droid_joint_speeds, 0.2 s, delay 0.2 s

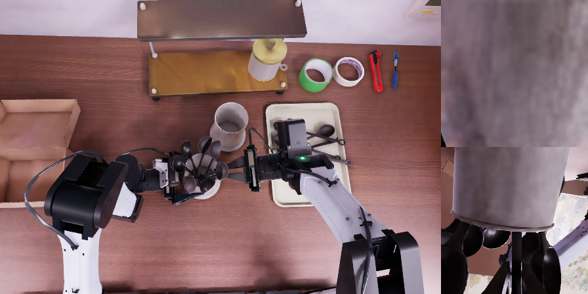R joints 9 101 56 -22 -75 105, 301 -33 166, -6 97 -23, -99 -10 -14, 11. L joints -13 138 38 88 73 11, 313 16 51, 8 -100 -5, -100 -8 0, 84. Camera 150 2 864, 29 -5 -96, -1 -100 5

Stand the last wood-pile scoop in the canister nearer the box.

[0.01, 0.01, 0.01, 0.02, 0.00, 0.02, 1.00, 0.00, 0.00, 0.00, 0.00, 0.00, 0.00, 0.25]
